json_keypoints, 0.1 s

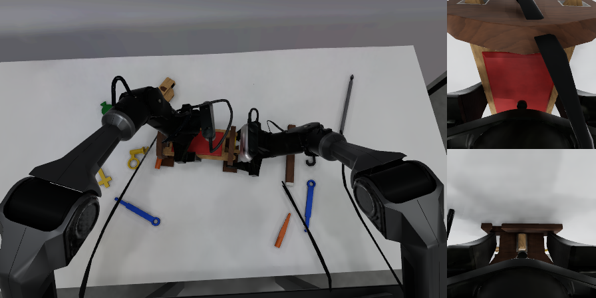R 415 -12 24, 9 78 -61, -99 11 -1, 73. L 426 78 69, -4 -37 -93, 99 -11 0, 80. Camera 177 18 774, 31 -1 -95, -3 -100 0
{"right": {"points": [404.7, -106.3, 98.3, 461.4, -17.3, 24.8, 369.3, -7.3, 24.2]}, "left": {"points": [430.6, 122.9, 180.7, 475.3, 72.7, 69.4, 376.1, 83.4, 69.5]}}

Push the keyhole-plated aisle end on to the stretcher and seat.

{"right": {"points": [398.7, -128.6, 116.2, 456.7, -41.0, 42.1, 364.9, -30.3, 40.6]}, "left": {"points": [431.5, 125.1, 180.4, 470.6, 75.5, 69.2, 382.5, 84.6, 69.4]}}
